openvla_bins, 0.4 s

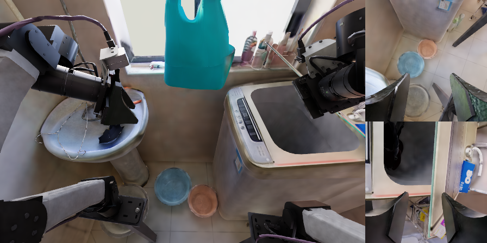R 362 -43 397, 37 -4 93, 84 -41 -35, 51. L -134 -28 409, 81 17 57, 34 65 -68, 60. Camera 1034, -3 -69 -73

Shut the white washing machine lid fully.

105 150 161 108 123 148 147 128 128 128 128 128 128 177
